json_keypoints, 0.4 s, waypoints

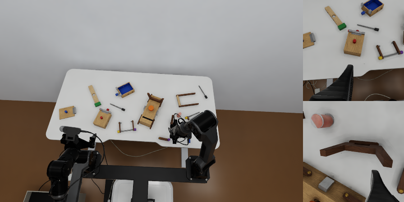R 220 -177 107, 37 1 -93, -93 0 -37, 35. L 95 292 351, 71 -9 -70, -9 -100 4, 100. Camera -146 -27 1200, 47 0 -89, 5 -100 2
{"right": {"points": [175.6, -178.7, 219.1, 245.5, -177.1, 117.6, 193.8, -177.0, 97.3]}, "left": {"points": [9.5, 302.6, 434.9, 89.3, 232.1, 353.3, 100.1, 351.3, 348.7]}}

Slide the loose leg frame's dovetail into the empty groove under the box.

{"right": {"points": [174.0, -180.6, 217.7, 242.7, -179.6, 115.6, 191.5, -180.0, 95.9]}}
